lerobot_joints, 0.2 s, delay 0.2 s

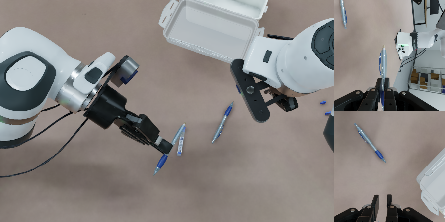R joints 44 -6 -3 -151 -37 156 -40, 377 -236 145, 37 -3 -93, 85 41 33, 17. L joints 28 64 -78 -142 -25 171 25, 224 -5 160, -43 -81 -41, -26 -32 91, 8. Camera 0 -3 799, 43 -1 -90, 0 -100 1
{"right_j1.pos": 44.0, "right_j2.pos": -6.2, "right_j3.pos": -2.8, "right_j4.pos": -151.1, "right_j5.pos": -37.3, "right_j6.pos": 155.6, "right_j7.pos": -40.4, "right_grip.pos": 19, "left_j1.pos": 28.1, "left_j2.pos": 64.4, "left_j3.pos": -78.0, "left_j4.pos": -141.6, "left_j5.pos": -25.3, "left_j6.pos": 170.8, "left_j7.pos": 25.0, "left_grip.pos": 9}

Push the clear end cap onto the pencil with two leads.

{"right_j1.pos": 40.6, "right_j2.pos": -5.2, "right_j3.pos": -10.0, "right_j4.pos": -151.5, "right_j5.pos": -28.2, "right_j6.pos": 154.7, "right_j7.pos": -50.6, "right_grip.pos": 19, "left_j1.pos": 28.1, "left_j2.pos": 64.4, "left_j3.pos": -78.0, "left_j4.pos": -141.6, "left_j5.pos": -25.3, "left_j6.pos": 170.8, "left_j7.pos": 25.0, "left_grip.pos": 6}
